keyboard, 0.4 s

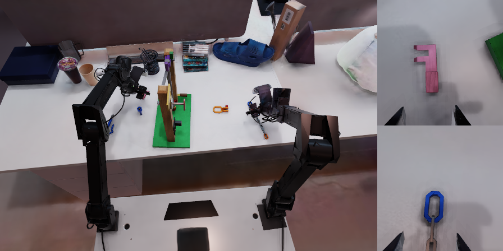R 292 817 599, -21 70 68, 96 1 29, 42. L -249 807 673, 15 92 35, 91 0 -40, 40. Camera 863, -2 85 52, 100 2 0

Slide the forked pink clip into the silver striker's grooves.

L> x1
